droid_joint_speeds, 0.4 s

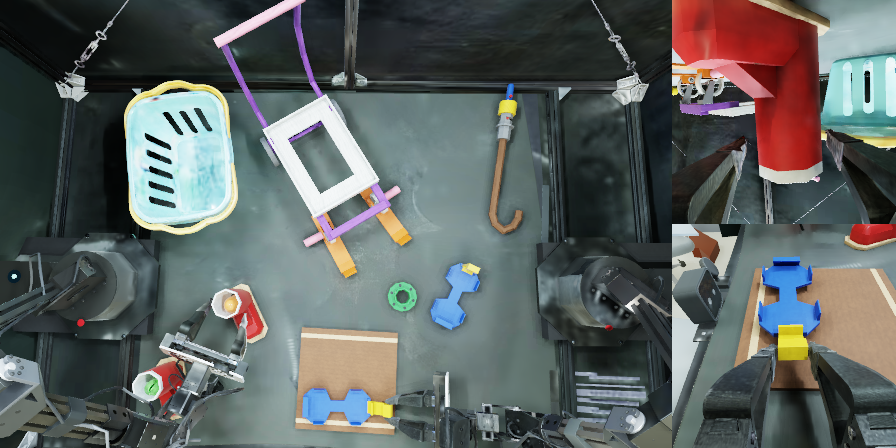R joints 52 31 44 57 -67 -14, -223 -86 36, 1 96 -27, 100 -1 1, 22. L joints -50 17 42 51 82 26, -47 215 90, 86 -28 -42, 32 95 0, 57. Camera 3 7 866, 15 2 -99, 1 -100 -1

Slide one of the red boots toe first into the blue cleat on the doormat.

[0.00, 0.00, 0.00, 0.00, 0.00, 0.00, 1.00, 0.07, 0.02, 0.05, 0.06, -0.07, -0.03, 0.03]
